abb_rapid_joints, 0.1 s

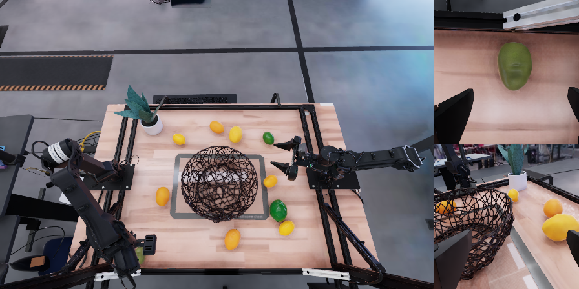R joints 2 13 -1 2 18 13, 46 -218 164, 28 94 -18, 94 -31 -16, 80. L joints -58 96 64 -48 11 28, -296 317 90, -24 8 -97, -4 100 9, 80. Camera -253 14 919, 41 0 -91, 0 -100 0
T_ROB_R: MoveAbsJ [2.1,12.7,-0.6,2.4,18.5,12.9], vmax, fine, tool0;
T_ROB_R: g_MoveTo 79.8;
T_ROB_L: MoveAbsJ [-58.1,96.1,64.0,-47.7,11.1,28.1], vmax, fine, tool0;
T_ROB_L: g_MoveTo 79.8;

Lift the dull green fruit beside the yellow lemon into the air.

T_ROB_L: MoveAbsJ [-58.0,97.7,60.6,-40.8,12.4,28.6], vmax, fine, tool0;
T_ROB_L: g_MoveTo 67.8;
